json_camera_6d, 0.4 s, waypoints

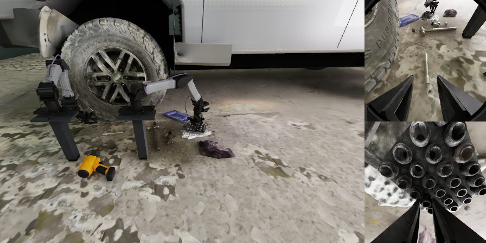R 120 58 1363, 3 85 53, 82 -32 48, 21. L -654 -9 1283, 85 38 38, 15 51 -85, 45. Camera 789, 0 -86 -51
{"right": {"position": [0.120, 0.058, 1.363], "rotation": [-0.576, -0.421, 0.701, 0.817, -0.324, 0.477], "gripper": 0.021}, "left": {"position": [-0.654, -0.009, 1.283], "rotation": [0.510, -0.775, -0.372, 0.154, 0.508, -0.847], "gripper": 0.045}}

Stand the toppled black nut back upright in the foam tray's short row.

{"right": {"position": [0.120, 0.058, 1.362], "rotation": [-0.577, -0.425, 0.697, 0.816, -0.319, 0.481], "gripper": 0.034}, "left": {"position": [-0.654, -0.009, 1.283], "rotation": [0.511, -0.775, -0.373, 0.154, 0.509, -0.847], "gripper": 0.045}}
